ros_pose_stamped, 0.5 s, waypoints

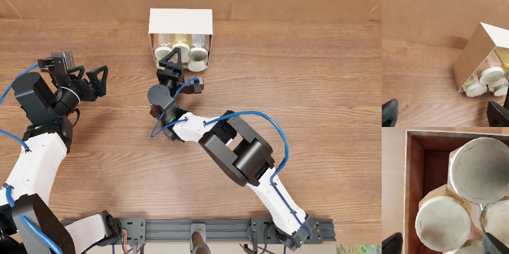R 495 62 143, 97 -25 2, 1 -7 -100, 67. L 418 290 200, 89 -31 -34, -20 -92 33, 77. Camera 63 35 791, 31 -2 -95, 0 -100 2
right_pose: {position: {x: 0.4950, y: 0.0617, z: 0.1427}, orientation: {x: -0.445, y: 0.539, z: -0.581, w: 0.417}}
right_gripper: {position: 0.0674}
left_pose: {position: {x: 0.4179, y: 0.2904, z: 0.1999}, orientation: {x: 0.820, y: 0.010, z: 0.538, w: 0.196}}
left_gripper: {position: 0.0766}

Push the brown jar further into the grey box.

right_pose: {position: {x: 0.4431, y: 0.0613, z: 0.1546}, orientation: {x: -0.442, y: 0.539, z: -0.584, w: 0.416}}
right_gripper: {position: 0.0680}
left_pose: {position: {x: 0.4179, y: 0.2902, z: 0.2001}, orientation: {x: 0.820, y: 0.010, z: 0.537, w: 0.197}}
left_gripper: {position: 0.0765}
